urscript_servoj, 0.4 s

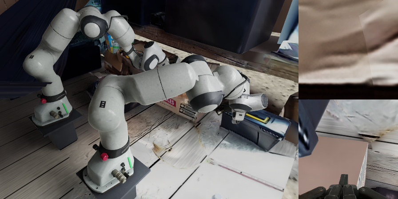R joints -45 71 33 -70 21 123 42, 719 -399 184, 22 73 -65, -96 6 -26, 0. L joints -43 43 14 -103 -29 182 74, 715 -75 308, 58 -21 -78, -81 -22 -54, 1. Camera -296 -744 921, 61 56 -56, 68 -74 0
servoj([-0.7921, 1.2455, 0.5686, -1.2299, 0.3734, 2.1467, 0.7395]) # right
rq_move(254) # right
servoj([-0.7488, 0.7589, 0.2362, -1.7908, -0.5046, 3.1833, 1.2897]) # left
rq_move(253) # left

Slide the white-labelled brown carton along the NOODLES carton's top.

rq_move(255) # right
servoj([-0.7569, 0.7741, 0.2196, -1.7703, -0.5114, 3.1821, 1.2660]) # left
rq_move(254) # left
